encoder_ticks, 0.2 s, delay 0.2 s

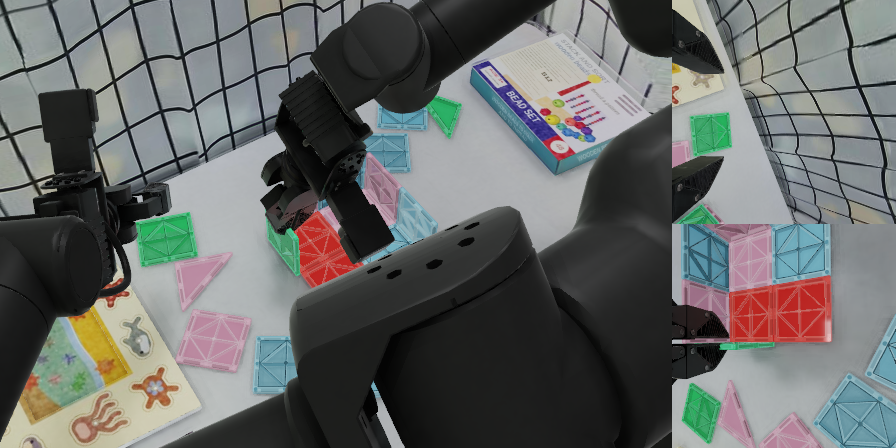R joints -86 -9 116 -82 28 0 59, 479 64 71, 35 0 -94, 1 100 1, 6. L joints -50 67 -66 -107 78 28 14, 553 238 161, 69 -33 -64, -43 -90 1, 87. Camera -108 381 872, 53 -36 -77, -56 -83 0
1067,1951,3369,1112,2366,2050,2721,6,1479,2810,1298,831,2938,2365,2209,87

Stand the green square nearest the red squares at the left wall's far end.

1069,1950,3367,1110,2365,2048,2721,22,1479,2810,1298,831,2938,2365,2209,88
